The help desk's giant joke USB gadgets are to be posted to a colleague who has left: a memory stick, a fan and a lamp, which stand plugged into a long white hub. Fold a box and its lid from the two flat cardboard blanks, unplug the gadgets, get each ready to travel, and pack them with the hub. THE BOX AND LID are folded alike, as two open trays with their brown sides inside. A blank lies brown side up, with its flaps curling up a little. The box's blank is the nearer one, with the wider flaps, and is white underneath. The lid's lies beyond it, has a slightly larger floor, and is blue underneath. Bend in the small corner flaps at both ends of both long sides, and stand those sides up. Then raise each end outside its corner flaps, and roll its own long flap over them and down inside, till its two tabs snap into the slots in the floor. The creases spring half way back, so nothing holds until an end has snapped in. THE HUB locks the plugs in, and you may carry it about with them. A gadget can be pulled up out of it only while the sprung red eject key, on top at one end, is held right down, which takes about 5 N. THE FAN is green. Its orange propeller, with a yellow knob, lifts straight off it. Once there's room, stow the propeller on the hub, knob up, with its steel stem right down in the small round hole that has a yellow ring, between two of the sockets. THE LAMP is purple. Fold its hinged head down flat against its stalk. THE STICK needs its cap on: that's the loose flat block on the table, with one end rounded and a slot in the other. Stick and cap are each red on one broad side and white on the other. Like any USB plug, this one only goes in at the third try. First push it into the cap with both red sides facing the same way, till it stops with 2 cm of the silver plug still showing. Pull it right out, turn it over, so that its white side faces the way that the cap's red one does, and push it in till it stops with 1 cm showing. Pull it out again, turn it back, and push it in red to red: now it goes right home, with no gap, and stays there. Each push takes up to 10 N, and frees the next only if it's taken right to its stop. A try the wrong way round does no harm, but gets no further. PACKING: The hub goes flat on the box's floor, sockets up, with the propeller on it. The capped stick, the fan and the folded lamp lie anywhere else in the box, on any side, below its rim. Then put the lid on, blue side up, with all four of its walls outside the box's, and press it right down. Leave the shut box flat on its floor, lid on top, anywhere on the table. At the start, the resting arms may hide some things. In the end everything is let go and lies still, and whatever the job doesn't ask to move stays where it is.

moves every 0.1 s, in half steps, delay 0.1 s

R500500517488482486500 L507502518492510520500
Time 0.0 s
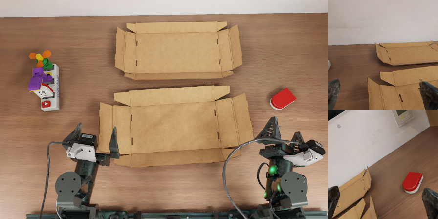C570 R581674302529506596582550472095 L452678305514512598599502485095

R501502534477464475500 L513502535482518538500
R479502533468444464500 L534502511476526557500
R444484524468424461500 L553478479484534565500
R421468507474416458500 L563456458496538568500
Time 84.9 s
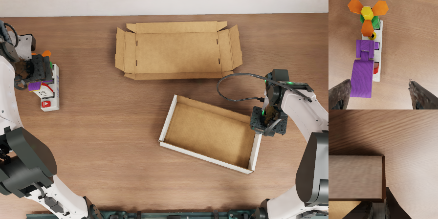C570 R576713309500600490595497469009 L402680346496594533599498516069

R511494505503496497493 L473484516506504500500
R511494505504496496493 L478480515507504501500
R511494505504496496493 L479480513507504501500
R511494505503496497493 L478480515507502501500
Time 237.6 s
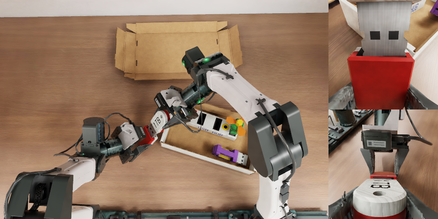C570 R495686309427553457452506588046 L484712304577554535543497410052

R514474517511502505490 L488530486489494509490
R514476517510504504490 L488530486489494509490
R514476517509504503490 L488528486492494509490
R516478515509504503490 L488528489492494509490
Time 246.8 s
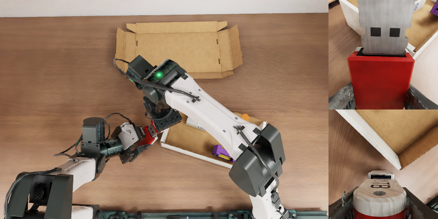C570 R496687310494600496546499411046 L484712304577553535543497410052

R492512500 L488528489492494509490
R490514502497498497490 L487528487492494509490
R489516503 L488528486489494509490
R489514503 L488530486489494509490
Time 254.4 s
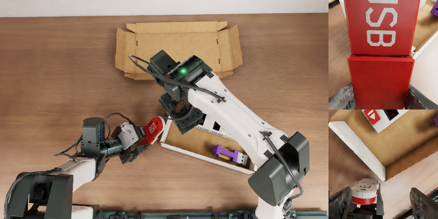C570 R511681310498600499558501419065 L484712304577553535543497410052

R647486500524436478495 L487438490497498503490
R648488499525436477494 L490426502506506503490
R648488496524436476500 L496414533521512501490
R648490493522434474493 L505412552527526509490
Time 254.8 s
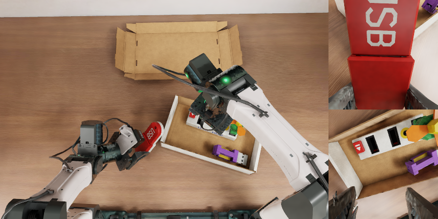C570 R535679309503599512580505440056 L482709298574561527544486411052

R647490492522434474495 L509418548526538517490
R603494494515448479500 L512426554529546522490
R556498493507464481500 L517438558529550525490
R524506495501478487500 L519448558527552526490
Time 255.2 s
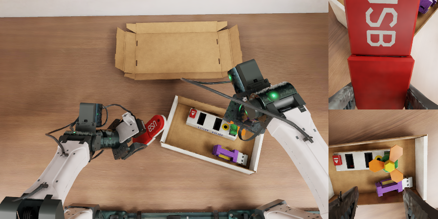C570 R551676309506597523591504459051 L482703301571569515532487406052

R517510494500490492500 L521454562526552528490
R515508495500494494500 L521460562526552528490
R515506495 L524464559524550526490
R514506497 L528468552522550527490
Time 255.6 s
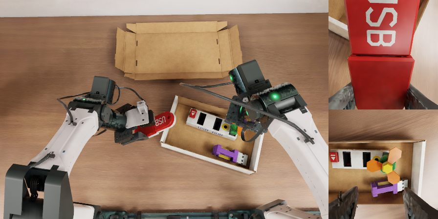C570 R552676309507597523594502466051 L485699307560580498508492401052

R514506497 L532470545519548527490
R514506497 L536474538517548525490
R514506497 L539476532516546527490
R514506497 L544480523519536532490
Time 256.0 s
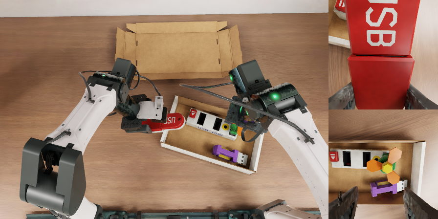C570 R552676309507597523594501467051 L489698310544589486485491402052

R513504496 L548482519523528536490
R510500496 L567482506525522541490
R507498498 L581486500525516543490
R506498500 L558486506520506528490
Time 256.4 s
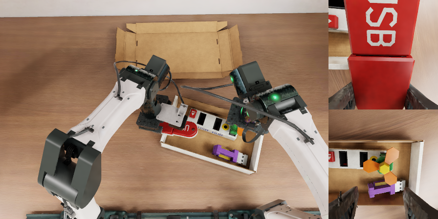C570 R553677308508597523594500467051 L498698309520597486467493406052

R504498499 L526486517514496514490
L500480525511492503490
L503478525510494498490
L507478521507496496490
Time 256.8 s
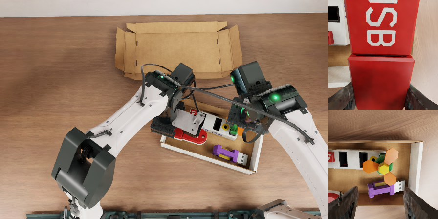C570 R553677309508597523594500467051 L503700307508599490464493407052

L509476520506496494490
L510476518507496493490
L510478518507498493490
L510478518506498491490
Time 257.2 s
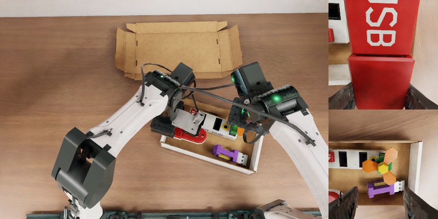C570 R553677308508597523594500467051 L502700308508599490465494406052

L510478518504498493490
L512478517506498491490
L512478520506498491490
L510478518506498491490
L512478517506498491490
L512478517506498491490
L510478515506498491490
L510478515504498493490
L510478515504498493490
L510478518506498491490
L510478518506498491490
L512478517506498491490
L510478518506498491490
L510478518506498491490
L512478517506498491490
L512478517506498491490
L510478515504498493490
L510478515504498493490
L510478518506498491490
L510478518506498491490
L512478517506498491490
R500508508500474500500 L521486512510498493490
R502516516500448500500 L531496508513496496490
R502526516499426499500 L535504501516496498490
R497530511496412499500 L537512488514496500490
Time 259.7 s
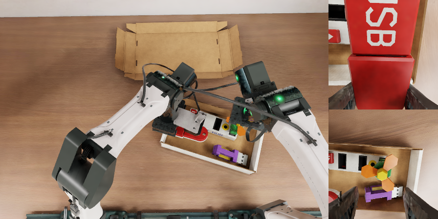C570 R555679311506596526597500478051 L504700309508600494466497406052

R492536506494426500500 L534514485513494501490
R487540502496444501500 L532512490516492501490
R486550497494466503491 L523500497513494498490
R487556493494480503491 L511492500508494497490
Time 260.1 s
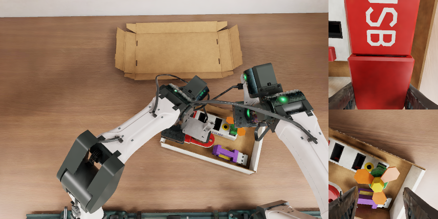C570 R556684313499596527600498508049 L509705306505600500467502406052

R490540493494488503495 L506486506506496497490
R491524492493492504500 L506482508506498494490
R490510496496494504500 L509482508506498494490
R490508499496496504500 L509482508506498494490
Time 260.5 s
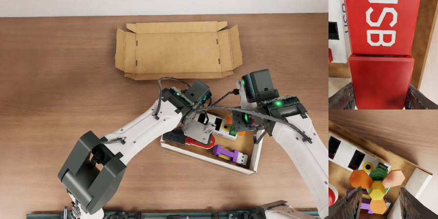C570 R556690312498596526599498514043 L509706305504600501468502405052

R490508499496496504500 L509482508506500494490
R490506499496496504500 L510482507504500493490
R490508499496496504500 L510482507504500493490
R490506499496496504500 L510482507504500493490
R490506499496496504500 L510482507504500493490
R490508499496496504500 L510482507504500493490
R490508499496496504500 L510482507504500493490
R490506499496496504500 L510482507504500493490
R491508497496498504500 L509482506504500493490
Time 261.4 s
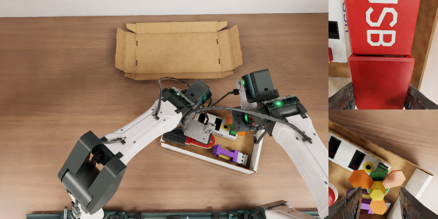C570 R555690312498596526599498514043 L509706306504600502469503405052

R491508497496498504500 L507484504503500494490
R491506497496498504500 L509484503
R490506499496498504500 L507486501
R490506499 L507486501
R490506499496498504500 L506486503
R490506499496498504500 L506486503
R490506499496498504500 L507486501
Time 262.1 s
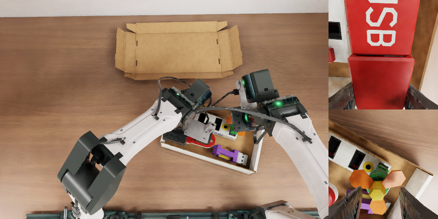C570 R555690312498596526599499514043 L510706306504600502469503405052

R493506499 L507486501
R494504500 L507486501
R497502500 L506486503
R497500500 L507486501
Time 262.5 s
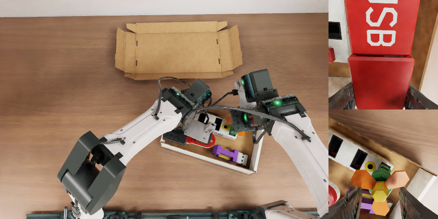C570 R555690312496597525599500515043 L510705306504600502469503405052

L509486503
L507488501
L506488503
R499502499 L509502503
R499504499 L511516505
R499504499 L510532501
R499504499 L501548493
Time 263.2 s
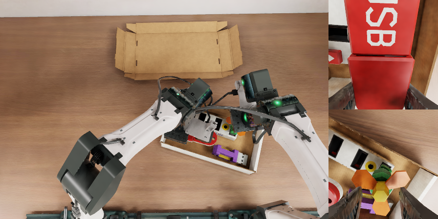C570 R555690312496597525599500515043 L511705308507600505469507405052

R499504499 L494556486493500504490
R499504499 L494556486493500504490
R499504499 L494556486492500506490
R500504497 L493546485492500506490
